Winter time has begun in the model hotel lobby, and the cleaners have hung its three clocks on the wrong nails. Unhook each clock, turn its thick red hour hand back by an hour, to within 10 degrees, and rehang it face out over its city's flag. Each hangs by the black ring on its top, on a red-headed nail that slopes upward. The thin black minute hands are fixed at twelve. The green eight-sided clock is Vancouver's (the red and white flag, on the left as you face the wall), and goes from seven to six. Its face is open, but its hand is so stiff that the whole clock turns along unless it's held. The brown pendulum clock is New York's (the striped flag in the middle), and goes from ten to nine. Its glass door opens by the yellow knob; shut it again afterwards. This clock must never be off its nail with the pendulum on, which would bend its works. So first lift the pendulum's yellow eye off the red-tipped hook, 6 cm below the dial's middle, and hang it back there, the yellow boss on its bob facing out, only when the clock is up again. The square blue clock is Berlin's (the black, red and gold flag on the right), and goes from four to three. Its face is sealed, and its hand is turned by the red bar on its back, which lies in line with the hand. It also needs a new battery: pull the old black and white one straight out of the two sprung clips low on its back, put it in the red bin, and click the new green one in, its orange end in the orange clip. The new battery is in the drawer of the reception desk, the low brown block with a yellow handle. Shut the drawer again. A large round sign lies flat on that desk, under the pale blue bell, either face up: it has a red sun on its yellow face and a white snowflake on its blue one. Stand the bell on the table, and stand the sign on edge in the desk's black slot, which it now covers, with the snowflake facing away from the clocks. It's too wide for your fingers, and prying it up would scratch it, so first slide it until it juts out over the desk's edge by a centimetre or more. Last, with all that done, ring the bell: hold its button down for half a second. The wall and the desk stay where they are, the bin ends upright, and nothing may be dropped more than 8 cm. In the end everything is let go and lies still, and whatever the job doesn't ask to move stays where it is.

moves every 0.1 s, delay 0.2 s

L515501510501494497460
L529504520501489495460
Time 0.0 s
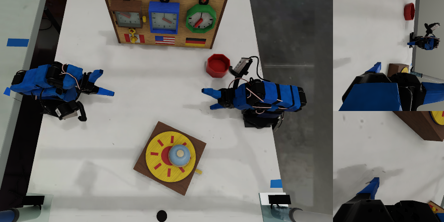C568 R531649313439579503579561498114 L463637319584554495446584504114

L514513537503481493460
L498515551505474489460
L493517549506475491460
L493513530504485496469
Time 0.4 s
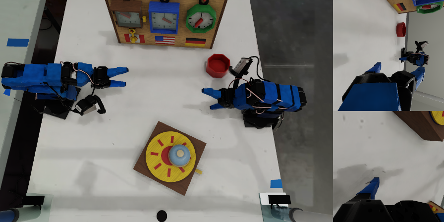C568 R531649313439579503579561498114 L470637331590541516459591497066

L494511528503486496484
L495508525503488495494
L495510536506484494500
L494512549510480492500
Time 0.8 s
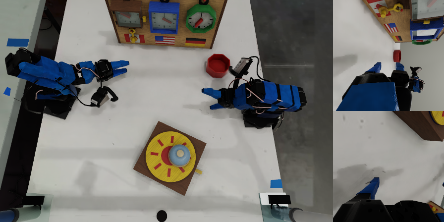C568 R531649313439579503579561498114 L468642346586530541470595494030

L497511545508483494500
L502507536505489496500
L507504530504493497500
L508503526503495499500
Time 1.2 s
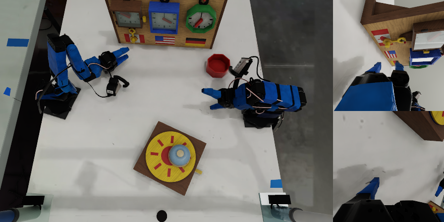C568 R531649313439579503579561498114 L467645364576516564480598499029

L504502513
L501501503
L500503499
L499502499
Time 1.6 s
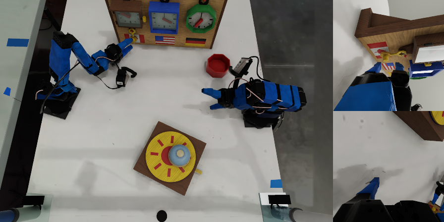C568 R531649313439579503579561498114 L469645372572510569483599503029

L499502500
L499502499
L499502499
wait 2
L502501505499499500500
L504502509
L504500512501498499500
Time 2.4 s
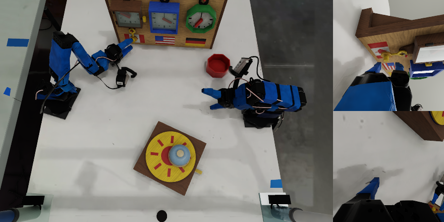C568 R531649313439579503579561498114 L469646372572512569482598502029

L504500511
L505496505500500500493
L505494499500502500493
L503493498501501499474
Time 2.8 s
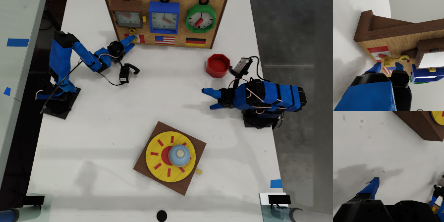C568 R531649313439579503579561498114 L470647376570513570482598501028

L501497499501501500477
L501500499500501500488
L501501498500501500490
L501500498500501500490
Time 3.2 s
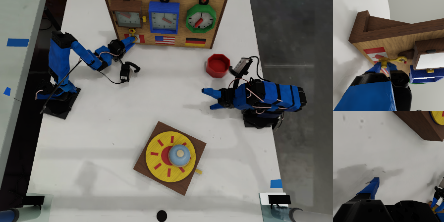C568 R531649313439579503579561498114 L471645377570511571482598502012

L501500498500501500490
L501496498
L501492497
L500492495500501499490
L500494493501502498490
L500495493
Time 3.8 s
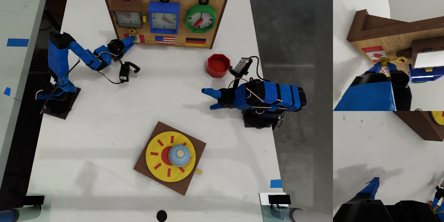C568 R531649313439579503579561498114 L471644376571512570482598502012

L500493494501502499490
L500493494
L500495493500502499490
L500497496
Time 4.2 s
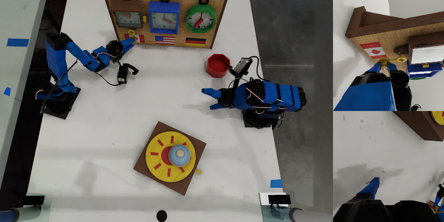C568 R531649313439579503579561498114 L471642373572512568481598502012

L500497499
L500497500
L500497500
L500497500
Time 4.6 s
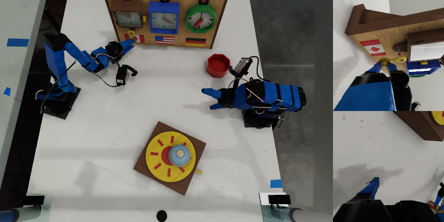C568 R531649313439579503579561498114 L471642371573513567481598502012

L501497501
L501498501
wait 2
L498501489492502497490
L496503479484503495490
L495507482474500493490
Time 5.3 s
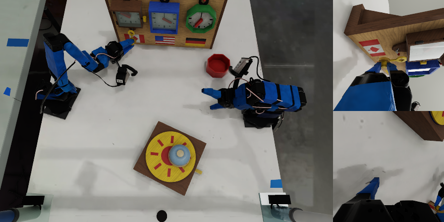C568 R531649313439579503579561498114 L471641371574513566483598501012

L494508490467495491490
L493507492466492491490
L493506492467491492490
L494506492467489492490
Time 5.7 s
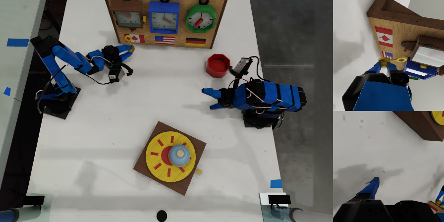C568 R531649313439579503579561498114 L469643365575527561497593463012

L494506492468488493490
L494506493469486493490
L495504494469485493490
L495504493470483494490
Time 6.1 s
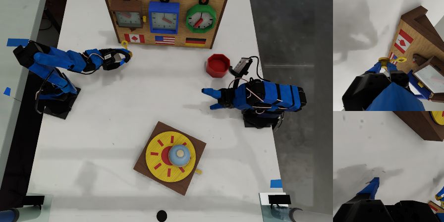C568 R531649313439579503579561498114 L467646362570546555517563425012

L496502494471482494490
L496503494472480495490
L496504494473479496490
L496514495481484498490
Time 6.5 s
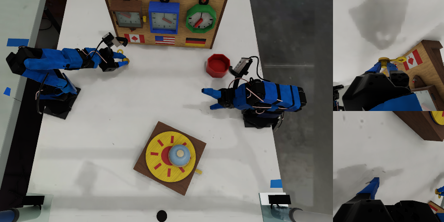C568 R531649313439579503579561498114 L463649358561565546543521412012

L497522497488490499490
L498521497494495501490
L499515498
L499508499
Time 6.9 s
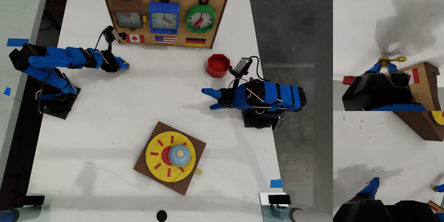C568 R531649313439579503579561498114 L462654357555573541561499421012

L498504499
L499502499
L499503499
L498503499
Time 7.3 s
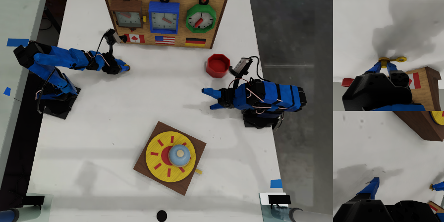C568 R531649313439579503579561498114 L463657356555573541561498421012

L498503499
L499502499
L499502499
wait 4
L499501500500500501516
L499501500500500501516
L499501500500500500513
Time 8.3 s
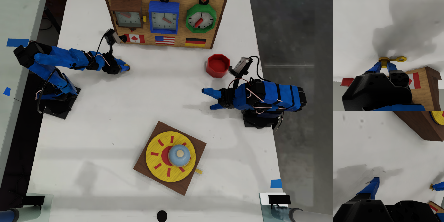C568 R531649313439579503579561498114 L463657356555572541561498421012

L501498501
hold
hold
hold
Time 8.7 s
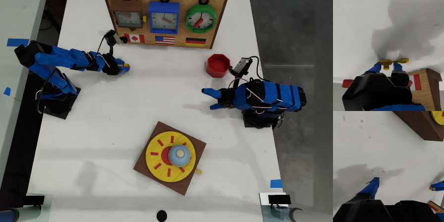C568 R531649313439579503579561498114 L462657356555573540561498421025

L503487499
L505476498500502498500
L514466501512512496500
L521463502523522496500
L523464502528524496495
L524465503530523496495
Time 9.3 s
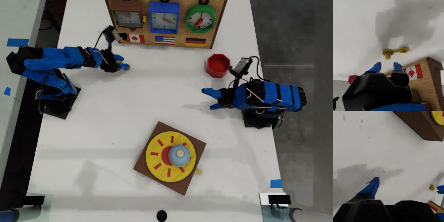C568 R531649313439579503579561498114 L464649355559570540552505415026

L525465503532522496495
L524465502533520496500
L523466502534519497500
L523466502535517497500
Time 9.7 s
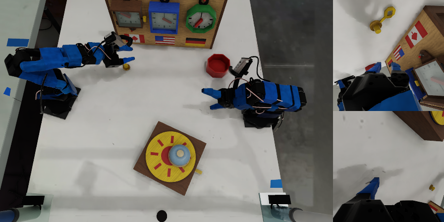C568 R531649313439579503579561498114 L473637356574551544522544413021

L523465501535515497500
L524465500536513497500
L523464501537510496500
L523464501538508497500
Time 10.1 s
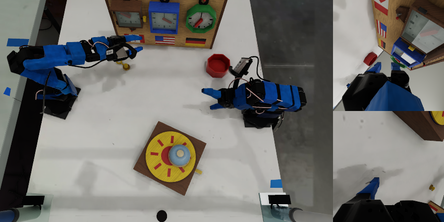C568 R531649313439579503579561498114 L482624357585527545504582443020

L522467510533503497500
L521471518528499497500
L517481522516496497500
L513490526505495497500
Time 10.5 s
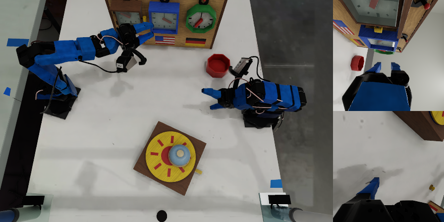C568 R531649313439579503579561498114 L491612359589505545500599489020

L507494516502497498500
L502494505
L500495501
L500496500
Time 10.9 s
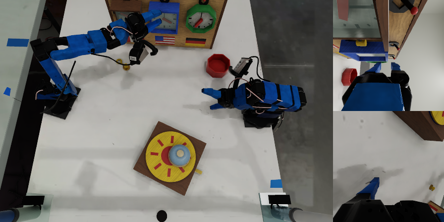C568 R531649313439579503579561498114 L496609367587498549503600498020

L500496500
L500496501
L500496501
L500497500
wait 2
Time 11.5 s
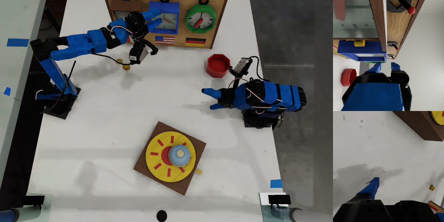C568 R531649313439579503579561498114 L496609367587498549503600499020

L503500505500499500500
L506500510
L506502513500498500500
L506501513500498500500
L505498508500499500493
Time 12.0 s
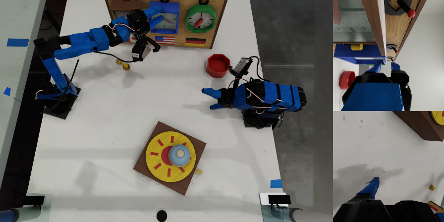C568 R531649313439579503579561498114 L497608369586497551504600499020

L503495504500499500493
L501497502500500500483
L500500501500500500486
L500500501500500500494
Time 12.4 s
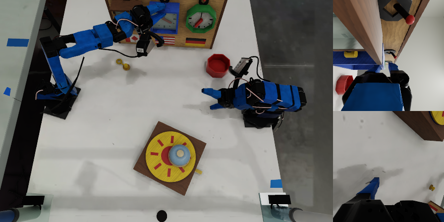C568 R531649313439579503579561498114 L499607372585497552504600499011

L500500501500500500496
L500500501500500500495
L500500501500500500496
L501495497500501499495
L502489494501502498496
L502487495
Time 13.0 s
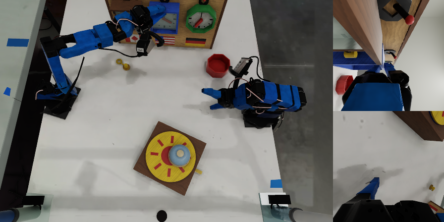C568 R531649313439579503579561498114 L499607372585498552503600499006

L501487496
L501488496
L500490497502501497496
L500491497502501497496
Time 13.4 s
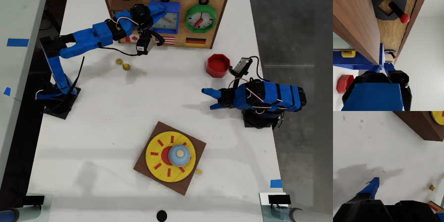C568 R531649313439579503579561498114 L499607372585500552501600498006

L500491497
L500491497
L500491497502501497496
L500493497
L500495497
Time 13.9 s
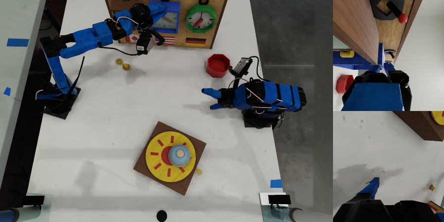C568 R531649313439579503579561498114 L499606372585500552502600498006

L500496498
L500498499
hold
hold
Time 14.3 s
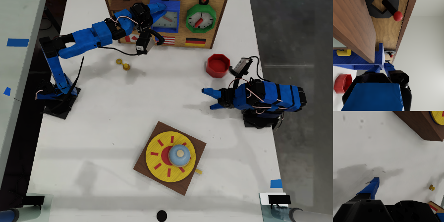C568 R531649313439579503579561498114 L499605372586498552503600499006

L498499502500499500496
L496499505499498500496
L497496496499501500496
L499494487500503500496
L498496480500505501496
L497498476500506501496
L495506469511508507496
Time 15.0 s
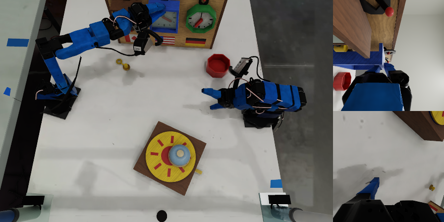C568 R531649313439579503579561498114 L498603369587498550503600499006

L493516464523508513496
L492520462529509515496
L492518463531509514495
L492520463532510513496
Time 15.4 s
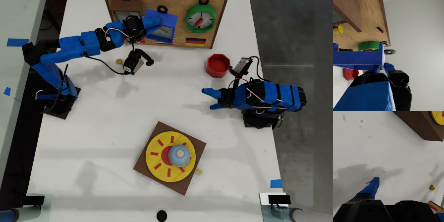C568 R531649313439579503579561498114 L496604354592497538493597524006

L492519463533511511496
L492519463533511509496
L491519463534512508495
L491519463534512507496
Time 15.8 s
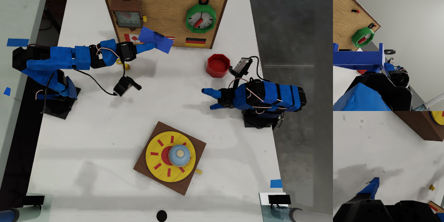C568 R531649313439579503579561498114 L493610338597498522486571569006

L492519463533513505496
L492519463534513503496
L491518464534514501496
R482494502504496504463 L494512479519508501496
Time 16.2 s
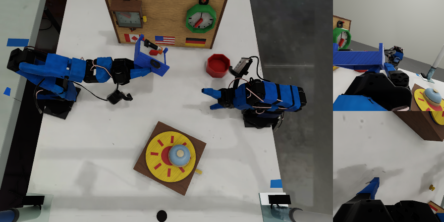C568 R531649313439579503579561498114 L490616321600498502498525597006

R464488503509491508463 L498507495503502502496
R469479503517484514460 L500505501
R480472503523481518464 L500505501
R484470503525482519460 L500505501
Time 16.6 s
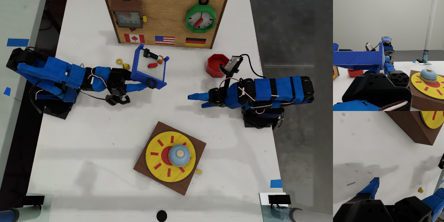C568 R523646313433574503574566513079 L488618313600498492509502600006

R484470503526484519462 L500505501
R485472503527485517473 L500504501
R486472503529487517486 L500503501
R486472502530488517495 L500502501
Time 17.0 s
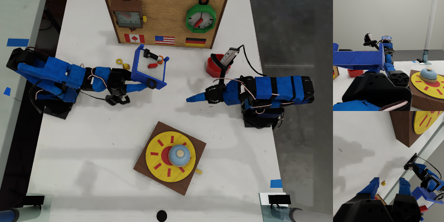C568 R517635313415553506547569556028 L488619313600499492509502600006

R486473503531490516500
R486472503532493516500
R486472503532494516500
R483475503532496516500
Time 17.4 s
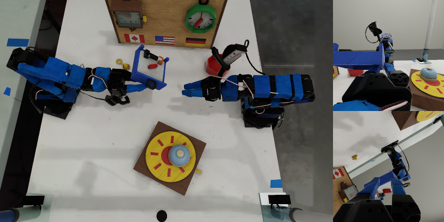C568 R511624314404527507519543588019 L488619313600500492508502600006

R481477503532499516500
R479493501518499509500
R476506500506499503500
R486507499
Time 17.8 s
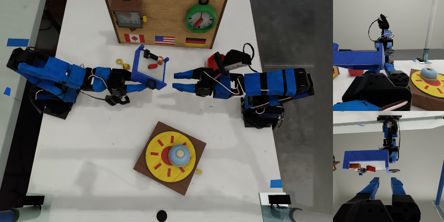C568 R503616315400502508508503600019 L488620314600500492508502600006

R497500500
R500498500
hold
hold
